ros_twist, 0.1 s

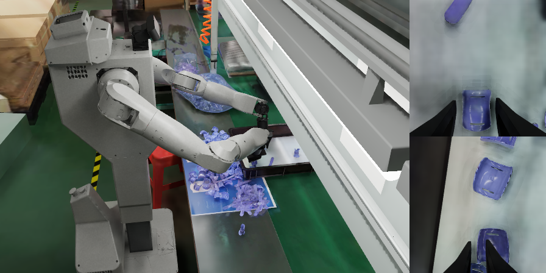R 601 68 30, -7 37 -93, 98 17 -1, 15. L 696 180 25, 1 -37 -93, -100 -4 0, 39. Camera 138 -1529 1304, 11 82 -56, 99 -14 0

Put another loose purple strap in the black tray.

right_twist: {linear: {x: -0.041, y: 0.008, z: 0.135}, angular: {x: -0.01, y: 0.02, z: 0.02}}
right_gripper: {position: 0.016}
left_twist: {linear: {x: -0.024, y: -0.012, z: 0.140}, angular: {x: 0.02, y: 0.01, z: -0.20}}
left_gripper: {position: 0.041}
